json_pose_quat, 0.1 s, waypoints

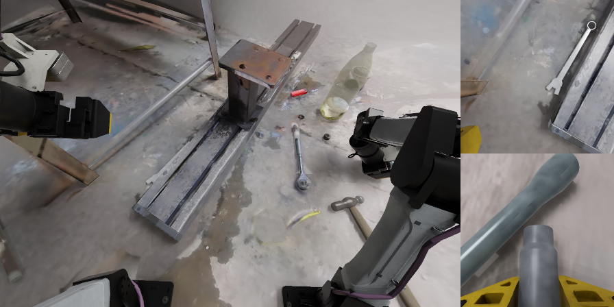R 361 -502 13, -15 -72 -68, -98 20 1, 23. L 273 276 322, 48 1 -88, 1 -100 -1, 94. Camera 57 -12 577, 53 3 -84, 3 -100 -1
{"right": {"position": [0.361, -0.502, 0.013], "rotation": [0.314, 0.580, -0.708, 0.251], "gripper": 0.023}, "left": {"position": [0.273, 0.276, 0.322], "rotation": [0.005, -0.969, -0.003, -0.247], "gripper": 0.094}}

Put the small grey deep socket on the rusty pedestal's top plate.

{"right": {"position": [0.352, -0.494, 0.042], "rotation": [0.316, 0.577, -0.710, 0.253], "gripper": 0.000}}
